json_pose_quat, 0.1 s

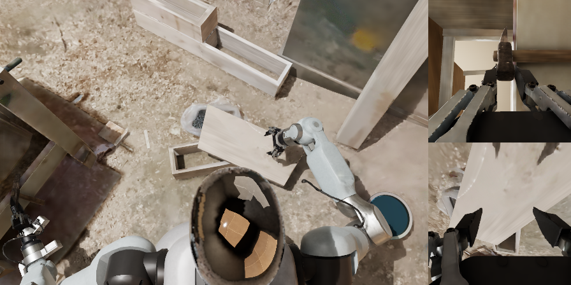R 464 -209 230, 18 32 -93, -98 -5 -21, 71. L 252 767 294, 88 47 4, 4 1 -100, 23. Camera 4 38 1552, 34 -2 -94, -4 -100 1
{"right": {"position": [0.464, -0.209, 0.230], "rotation": [0.183, -0.723, 0.665, 0.042], "gripper": 0.071}, "left": {"position": [0.252, 0.767, 0.294], "rotation": [0.617, -0.594, 0.355, -0.375], "gripper": 0.023}}

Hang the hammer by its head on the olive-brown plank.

{"right": {"rotation": [0.183, -0.723, 0.665, 0.041], "gripper": 0.070}, "left": {"position": [0.252, 0.767, 0.292], "rotation": [0.617, -0.594, 0.354, -0.376], "gripper": 0.000}}
